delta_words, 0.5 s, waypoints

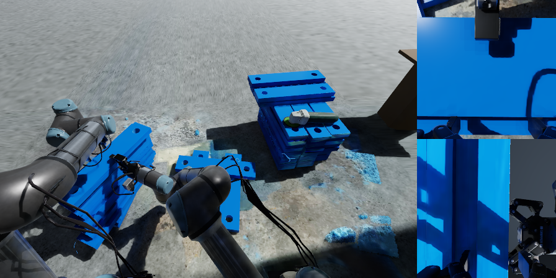R -476 760 578, -89 -1 46, 0 -100 -1, 65. L -569 763 614, 0 100 0, -45 0 -89, 87. Camera 1117, -2 73 68, 100 2 0

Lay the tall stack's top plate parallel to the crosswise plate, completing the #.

R left 1 down 4 near 1 tipaway 0 L right 2 up 1 near 1 tipaway 0 open 1
